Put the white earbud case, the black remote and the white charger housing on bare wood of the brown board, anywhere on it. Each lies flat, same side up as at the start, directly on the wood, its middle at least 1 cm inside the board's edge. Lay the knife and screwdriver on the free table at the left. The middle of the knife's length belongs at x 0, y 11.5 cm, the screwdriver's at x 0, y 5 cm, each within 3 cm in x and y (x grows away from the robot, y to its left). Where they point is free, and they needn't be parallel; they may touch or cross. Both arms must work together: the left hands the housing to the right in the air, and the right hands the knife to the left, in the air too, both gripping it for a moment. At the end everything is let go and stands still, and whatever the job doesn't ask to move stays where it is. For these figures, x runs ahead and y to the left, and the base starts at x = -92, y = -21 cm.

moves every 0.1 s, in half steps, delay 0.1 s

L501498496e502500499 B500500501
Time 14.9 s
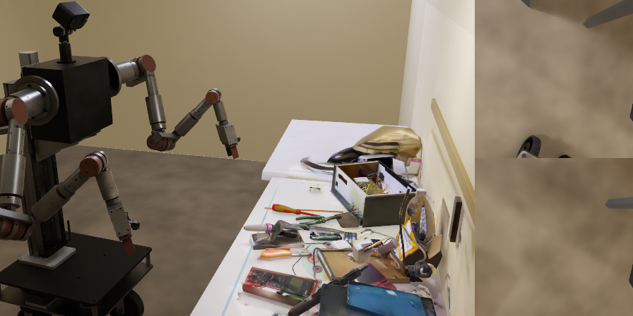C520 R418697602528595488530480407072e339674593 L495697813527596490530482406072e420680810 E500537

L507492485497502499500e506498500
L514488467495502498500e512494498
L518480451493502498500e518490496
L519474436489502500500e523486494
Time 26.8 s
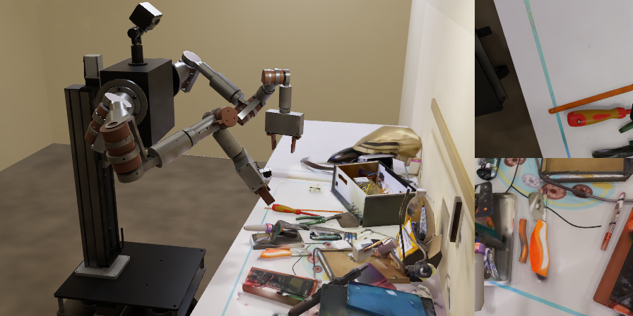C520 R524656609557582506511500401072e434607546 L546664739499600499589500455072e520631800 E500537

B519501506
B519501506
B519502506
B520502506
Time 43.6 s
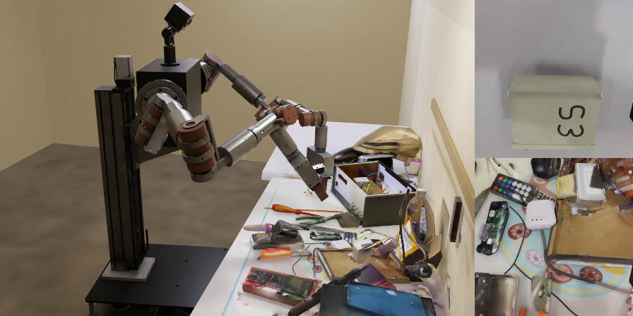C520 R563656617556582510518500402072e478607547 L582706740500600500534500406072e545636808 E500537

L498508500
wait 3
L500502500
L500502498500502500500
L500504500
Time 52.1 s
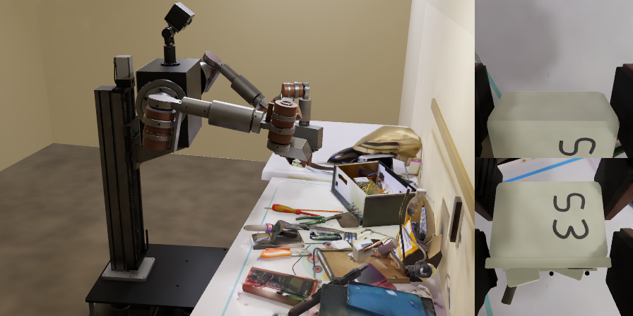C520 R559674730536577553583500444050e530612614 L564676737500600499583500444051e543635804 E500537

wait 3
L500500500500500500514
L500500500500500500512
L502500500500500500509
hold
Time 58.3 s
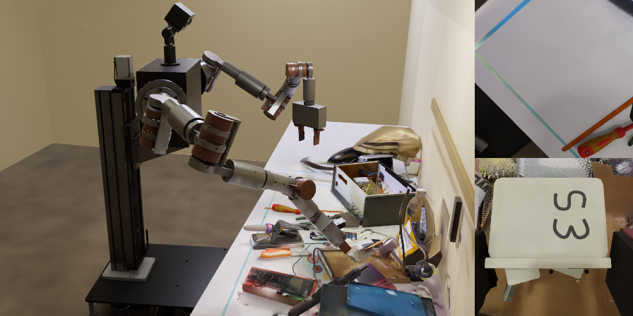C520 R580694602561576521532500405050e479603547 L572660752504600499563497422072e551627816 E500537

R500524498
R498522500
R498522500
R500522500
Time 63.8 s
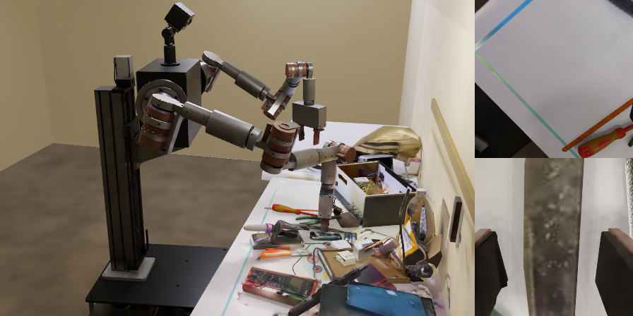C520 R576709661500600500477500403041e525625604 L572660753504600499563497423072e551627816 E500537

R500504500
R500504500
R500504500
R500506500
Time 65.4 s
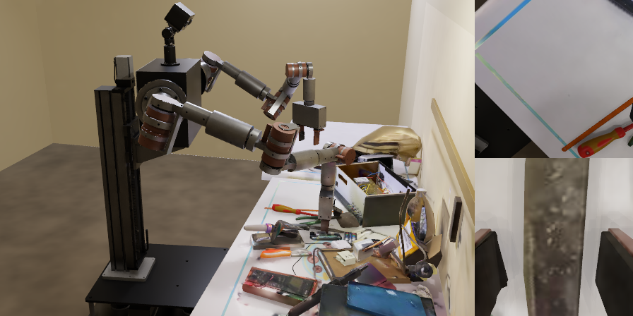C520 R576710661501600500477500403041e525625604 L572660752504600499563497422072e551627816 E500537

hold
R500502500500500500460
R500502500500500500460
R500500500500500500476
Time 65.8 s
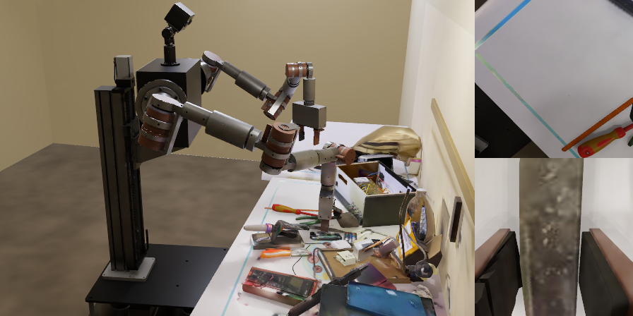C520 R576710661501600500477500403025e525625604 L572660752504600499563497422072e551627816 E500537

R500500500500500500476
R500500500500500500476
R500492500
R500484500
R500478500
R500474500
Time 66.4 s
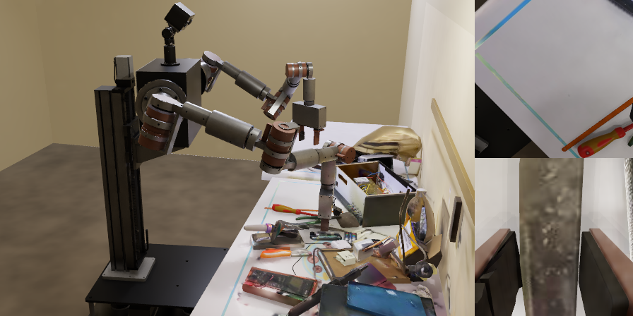C520 R576709661500600500478500403025e525624604 L572660752504600499563497422072e551627816 E500537

R500462534500510500490
R500450568500522500490
R501448580500522500490
R499448581500520500490
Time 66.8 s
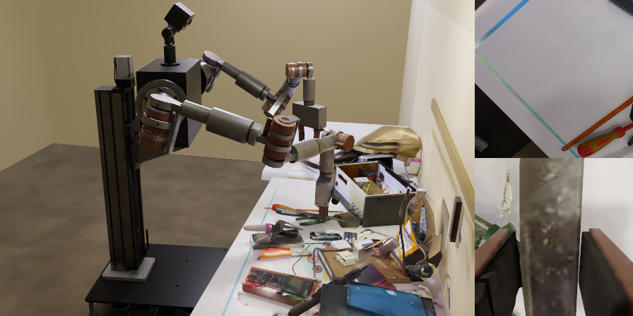C520 R575699671500600499465499406025e528620611 L572660752504600499563497422072e551627816 E500537

R499448581502522498490
R499446583500522498490
R497446583500522500490
R498448585502522500490
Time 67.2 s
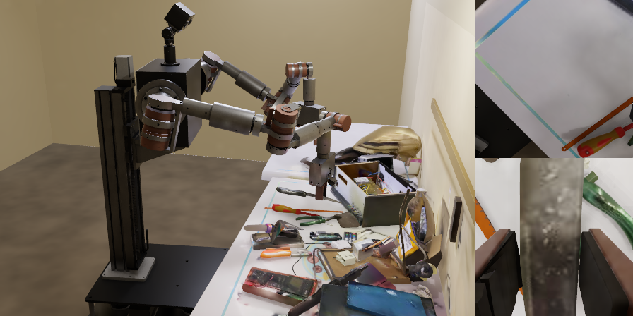C520 R575689686500600499451499413025e530616624 L572660752504600499563497422072e551627816 E500537

R499448581500522500490
R497448581500522500490
R497468549500510500490
R500490514
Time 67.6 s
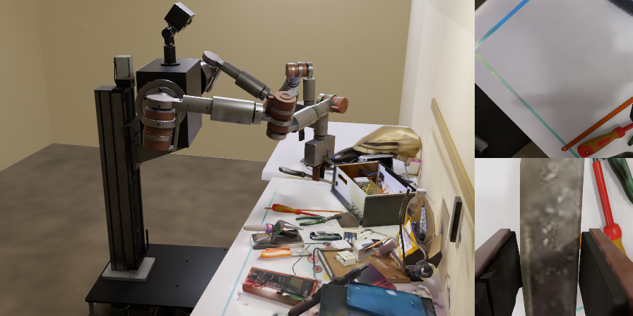C520 R575677704500600500437500422025e531610639 L572660752504600499563497422072e551627816 E500537

hold
hold
hold
L500502496500502498500e500502498
L497504488500512498500e497502494
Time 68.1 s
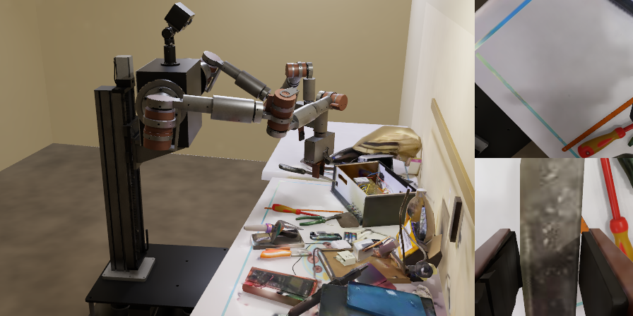C520 R575677704500600500438500422025e531609641 L572660753504600499563497422072e551627816 E500537

L491506475500524498500e496500486
L486508463500534496500e494500479
L483512456499542494500e491502473
L480514450499548494500e489502469
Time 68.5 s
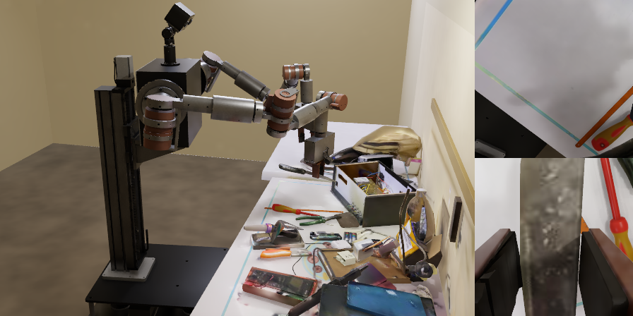C520 R575677704500600500438500422025e531609641 L570661747507600498545495411072e550627813 E500537

L476514442501554494500e486500465
L473512441501556492500e486498463
L471512441501558490500e484500464
L469512441503558490500e484500464
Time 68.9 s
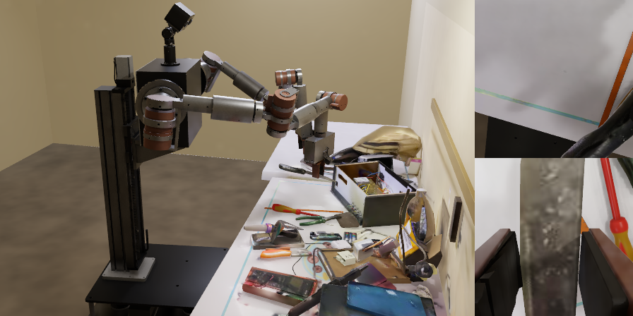C520 R575677704500600500438500422025e531609641 L564664733512599494498494400072e546627805 E500537

L470510443503556490500e484498464
L472508447503552492500e485498469
L475506452501544492500e485498471
L478504462501536492500e488500479
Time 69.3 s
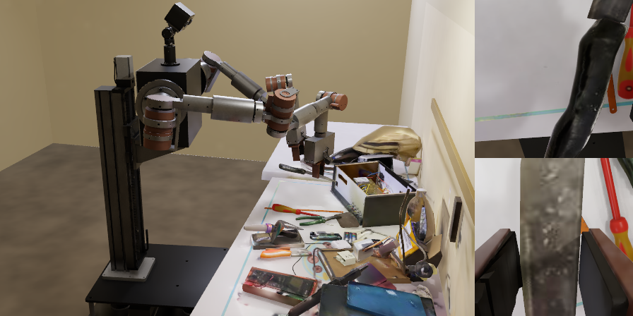C520 R575677704500600500438500422025e531609641 L558666721516598490459498409072e543627798 E500537

L483504472501528494500e490498483
L490502483502516496500e495498490
L495500494e498500496
hold
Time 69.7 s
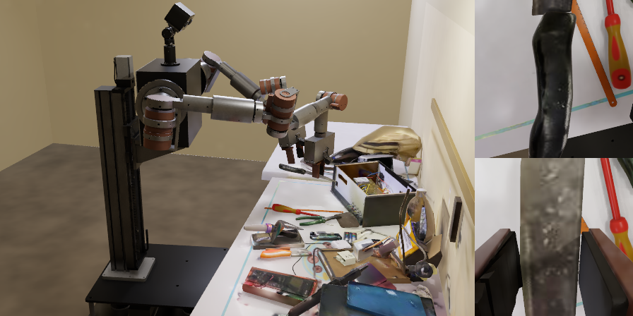C520 R575677704500600500438500422025e531609641 L555666717518598489447500415072e542627796 E500537

hold
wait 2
R498474502500498500490
R498446502500496500490
R498450504
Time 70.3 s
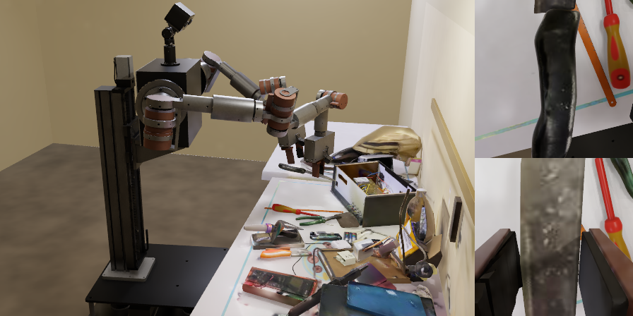C520 R575673703500600499438499421025e531607641 L555666717518598489447500415072e542627795 E500537

R496464504
R496476504
R496482504
R498490502
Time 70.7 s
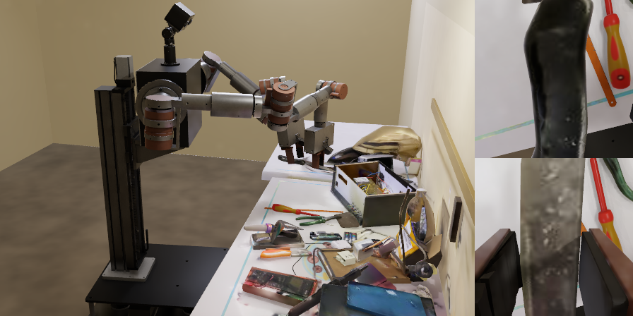C520 R574667704500600499439499421025e531604641 L555666717518598489447500415072e542627795 E500537

hold
hold
hold
L500500502500500500460
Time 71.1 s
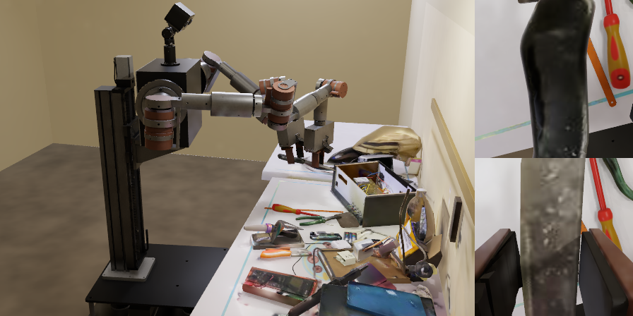C520 R574666704500600499439499421025e531603641 L555666717518598489447500415072e542627795 E500537

L500500502500500500460
L500502500500500500460
L500502500500500500468
L500500500500498502472
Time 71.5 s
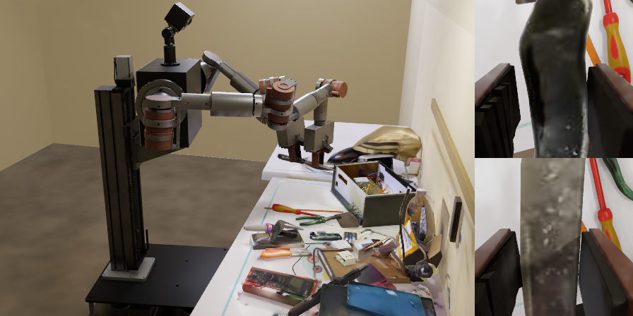C520 R574666704500600499439499421025e531603641 L555666717518598489445500416029e542627795 E500537

L500500500498498502472
L502500500498498500472
hold
hold
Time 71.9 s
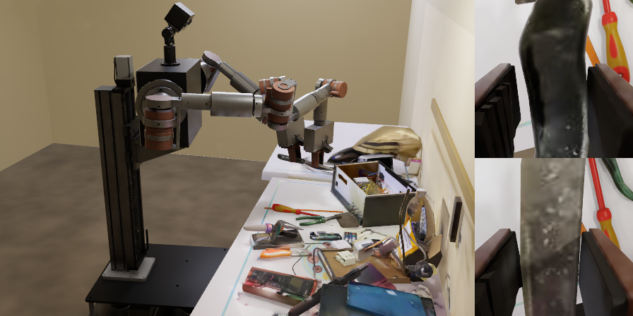C520 R574666704500600499439499421025e531603641 L555666717517598488445500417029e542627795 E500537

hold
hold
R500500500500500500515
R500500500500500500515
R500502500500498500511
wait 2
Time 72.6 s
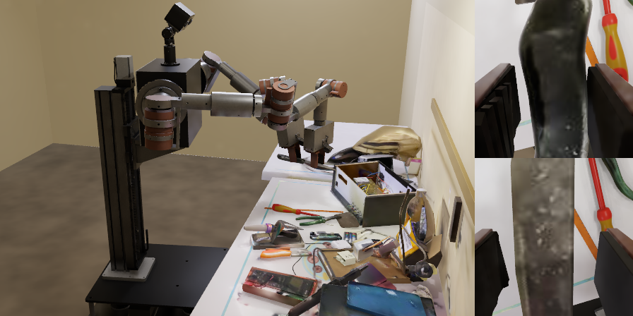C520 R574666704500600499439499421040e531603641 L555666717517598488447499415029e542627795 E500537

hold
R506474495
R511448493
R538432478502500498533
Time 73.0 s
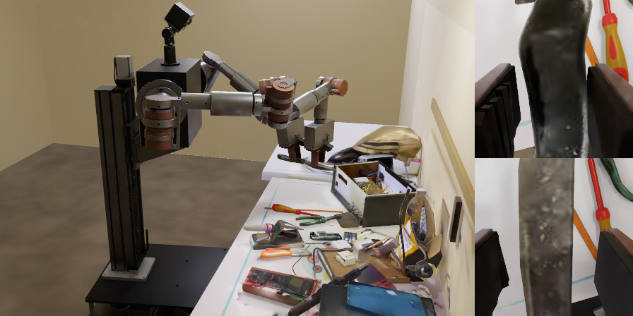C520 R574663703500600499439499420040e531601642 L555666717517598488447500415029e542627795 E500537

R560430463502500498533
R538460476500502500512
R510490495
hold
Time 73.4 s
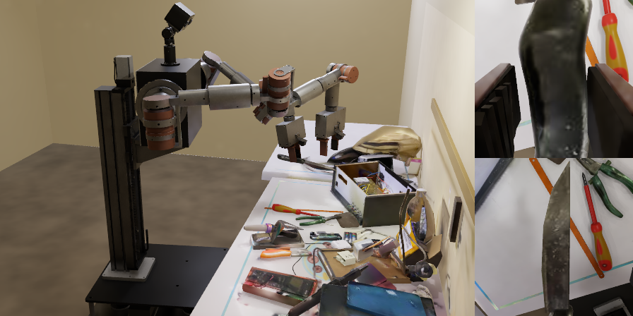C520 R583652699501600500439500421073e531593643 L555666717517598488447500415029e542627795 E500537

hold
hold
L501512510e501512508
L508540537500496500490e502548532
L516572575500492502490e499588563
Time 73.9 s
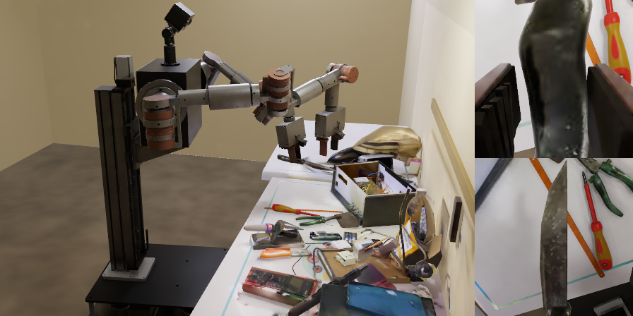C520 R582652699501600500439500421073e530593643 L556670720518598488447499415028e541633800 E500537

L514598607500488502490e490618592
L506608628500486502490e476628611
L496608641500484502490e461626621
L489592634502484500490e454604614
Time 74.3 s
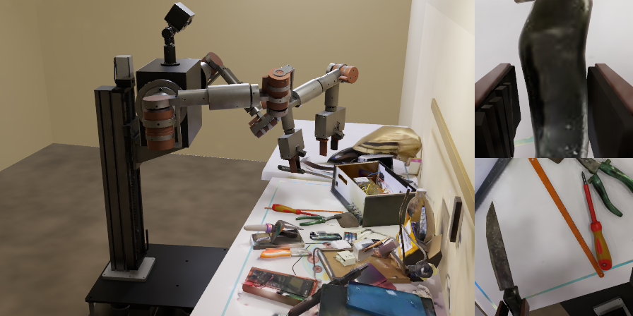C520 R582652698501600500439500421073e530593643 L558688741518598489454499411028e539652816 E500537

L484568610502488500490e456576591
L488540570502492500490e468546558
L493518525e486518522
L496504504
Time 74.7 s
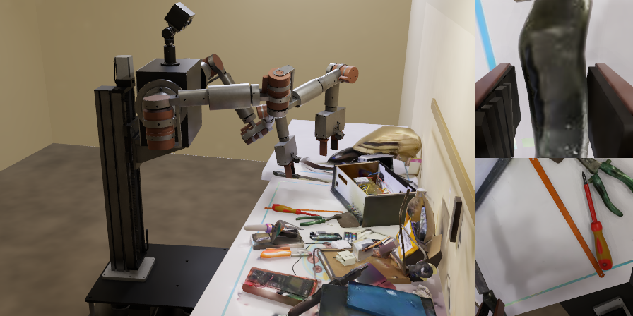C520 R582652699501600500439500421073e530593644 L556700762519598493461501408028e531667833 E500537

hold
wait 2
R498506500e502504496
R496520500498496496500e503512490
R492538501495492490500e504522479
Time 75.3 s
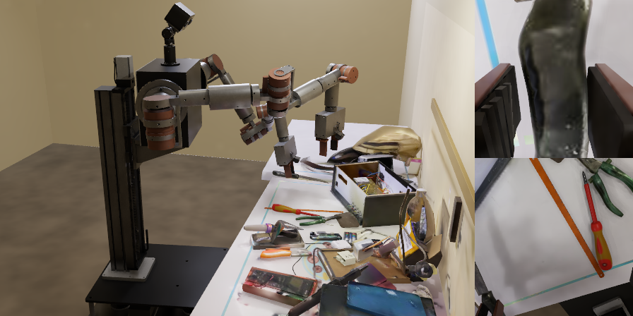C520 R582653699502600499440500420073e531595642 L555700762519598493461501408028e531668833 E500537

R480558504493490489500e505532471
R466574504493486491500e504540467
R450586503495482492500e504544459
R432596499495480494500e501546456
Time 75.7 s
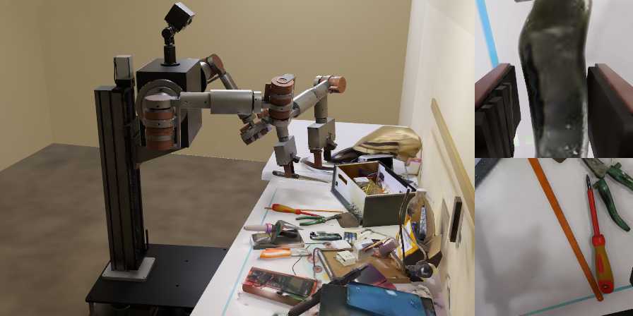C520 R575668701510599495449501414073e532602636 L555700762519598493461501408028e531668834 E500537

R413600495496478496500e499546456
R401596493498480500500e497544458
R396588489500480504500e496540460
R402572489501482506500e495532468
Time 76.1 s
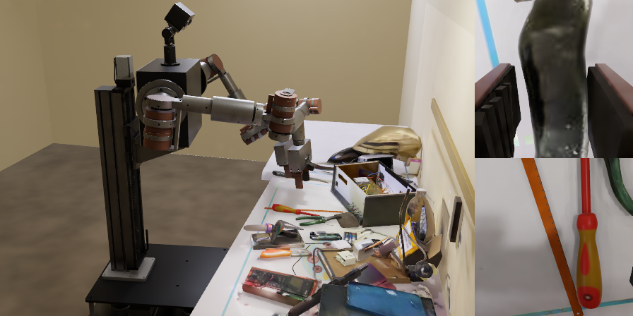C520 R555688700512599496463500407072e532610628 L555700762519598493461501408028e531668834 E500537

R420556487501488506500e495526476
R451532489500492504500e496516486
R481512494e499506494
R496502498
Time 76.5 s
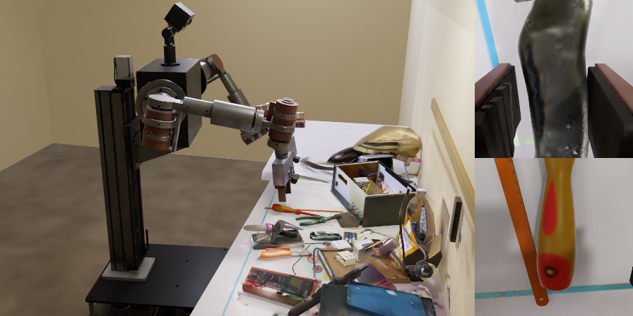C520 R544696697509600497469499405072e531614624 L555700762519598493461501408028e531668834 E500537

hold
hold
hold
R500512500500500500480 L500508500
R498524498500500500480 L500516500
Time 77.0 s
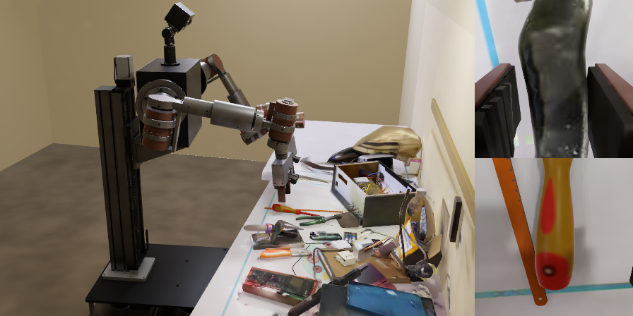C520 R544697698509600497469500405057e531615624 L556700762520598492461500408028e530668834 E500537

R498528496 L500518500498500502490
R498528496 L500520500e473524495
R498520498 L500520502e469528489
R498514498 L496518498
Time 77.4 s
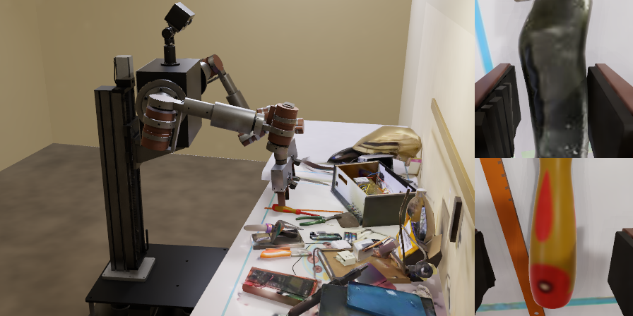C520 R543702697509600497469500405052e530618623 L556704762519598491462499407028e528670834 E500537

R500512500 L498512500
R500512500 L498508500
R500514500 L498508500e483514492
R500514500 L500508500e481516490
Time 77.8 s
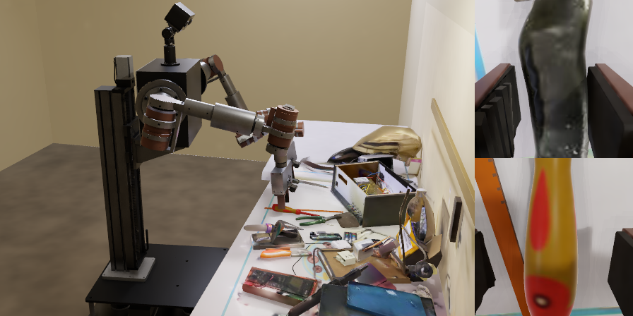C520 R543705697509600497469500405052e530619623 L556707762519598491462499408028e525673834 E500537

R500512500 L498508498
R500512500 L500506500
R500512500 L500508500
R498512498 L500508500
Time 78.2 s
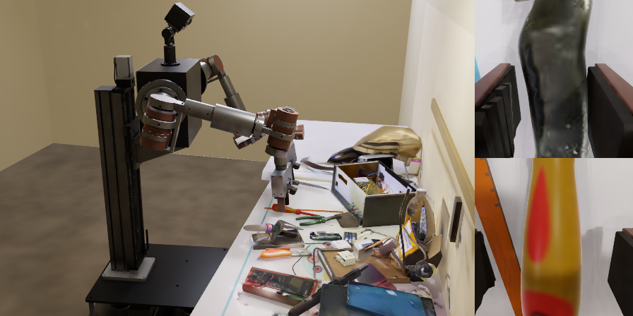C520 R543707697509600497469500405052e530621624 L556708762519598492462499407028e523674833 E500537

R498508500500500502460 L500504500500500500516e487510493
R500504500500500502460 L500500500500500500516e489508491
R502500500500500500468 L498500498500500500512
R500500500500500500475
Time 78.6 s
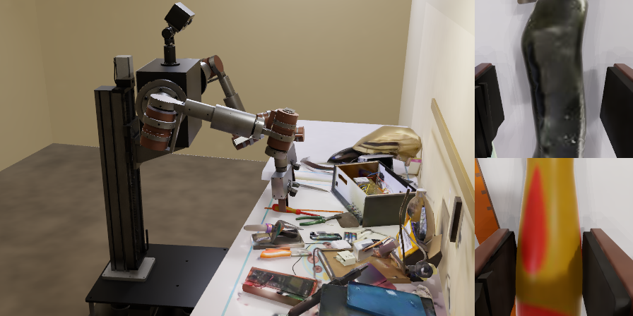C520 R543708697508600497469500405026e530621624 L556709762519598491462499407044e521676832 E500537

R500500500500500500475
R500500500500500500475
R500492500 L500494500
R500484500 L500484500
R500474500 L500472500
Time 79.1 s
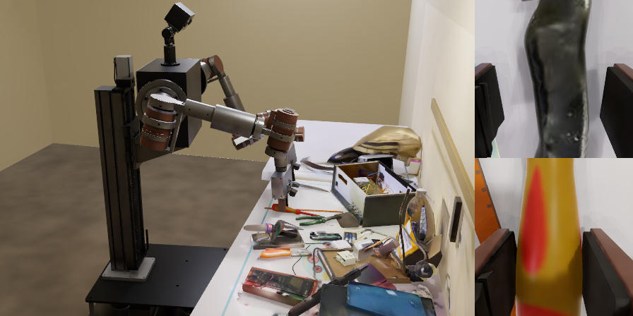C520 R543707697508600497469500405026e530620624 L556708762519598492462500407044e522675831 E500537

R500466500 L500466500
R502456516500488498490 L523446512503500508528
R504448534500476498490 L545430523506500515528
R504446540500474500490 L553424526504500516509
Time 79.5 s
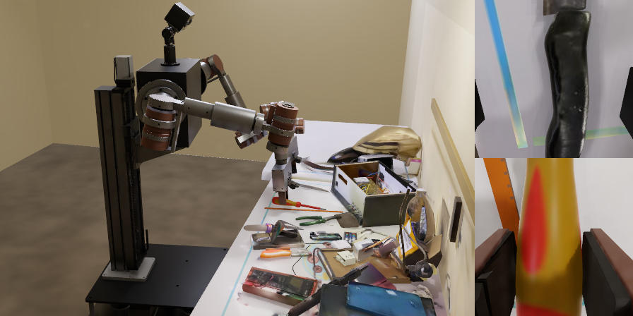C520 R543698700509600497478499402026e531616626 L560697765513599494462500407072e528669828 E500537

R504446540500474500490 L555424528505500513500
R504446538500474500490 L555422526505500513500
R504446538500476500490 L553422526506500515500
R502468522500486498490 L532454515503500510500e541446506
